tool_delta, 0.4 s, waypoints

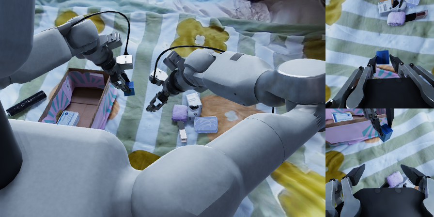R -19 870 793, -40 85 35, 54 -10 84, 100. L -118 882 869, 36 92 18, 13 15 -98, 37. Camera 1006, 1 75 66, 100 -1 0

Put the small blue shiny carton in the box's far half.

R484522501493497513501 L479482454515493479485
